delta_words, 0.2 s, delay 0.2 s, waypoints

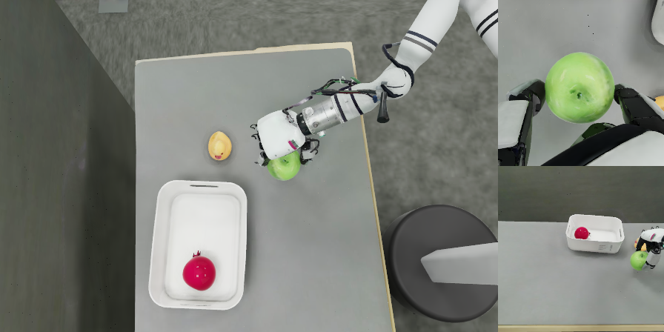R 79 877 260, 1 99 -10, -100 0 -10, 74, tips 26 20 156, 23 119 166, 3 66 88, -17 69 81, -37 69 77. Camera 961, 0 96 27, 100 0 0

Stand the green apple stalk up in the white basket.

R left 30 up 76 near 28 tipnear 2 close 44i500501500
